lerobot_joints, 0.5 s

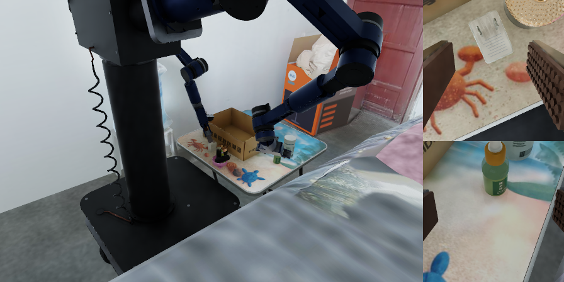R joints -55 64 -83 -30 40 113, 428 -222 98, 66 34 -67, 45 -89 -1, 73. L joints 36 88 -65 138 -50 113, 326 88 75, 25 -12 -96, -42 -91 0, 48. Camera -423 -823 786, 55 65 -53, 76 -65 0
{"right_j1.pos": -54.9, "right_j2.pos": 64.0, "right_j3.pos": -82.8, "right_j4.pos": -30.0, "right_j5.pos": 39.9, "right_j6.pos": 112.7, "right_grip.pos": 97, "left_j1.pos": 36.3, "left_j2.pos": 88.4, "left_j3.pos": -65.1, "left_j4.pos": 138.2, "left_j5.pos": -49.8, "left_j6.pos": 113.5, "left_grip.pos": 63}

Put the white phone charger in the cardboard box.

{"right_j1.pos": -54.8, "right_j2.pos": 64.3, "right_j3.pos": -82.7, "right_j4.pos": -30.0, "right_j5.pos": 39.9, "right_j6.pos": 112.7, "right_grip.pos": 100, "left_j1.pos": 37.8, "left_j2.pos": 91.8, "left_j3.pos": -57.1, "left_j4.pos": 136.0, "left_j5.pos": -45.9, "left_j6.pos": 117.5, "left_grip.pos": 62}
